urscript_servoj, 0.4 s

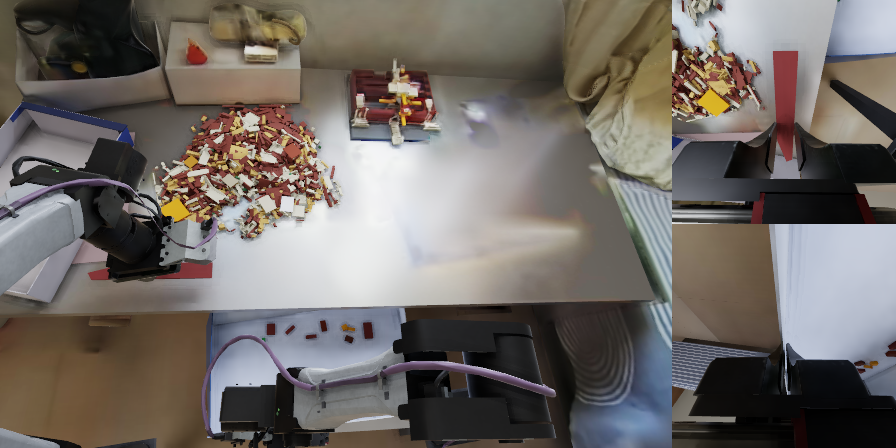R joints 82 117 56 -30 -8 -3, 17 -38 -69, -14 0 -99, 99 -9 -14, 3. L joints -17 96 64 -52 17 77, 289 207 59, 1 -30 -95, -100 8 -4, 27. Camera 0 28 726, 45 -18 -88, -15 -98 12
servoj([1.4342, 2.0357, 0.9773, -0.5288, -0.1322, -0.0556]) # right
rq_move(245) # right
servoj([-0.2880, 1.6811, 1.1235, -0.9127, 0.2885, 1.3493]) # left
rq_move(176) # left

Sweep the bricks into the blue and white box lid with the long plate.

rq_move(255) # right
servoj([-0.2616, 1.6807, 1.1464, -0.9832, 0.3342, 1.3963]) # left
rq_move(255) # left
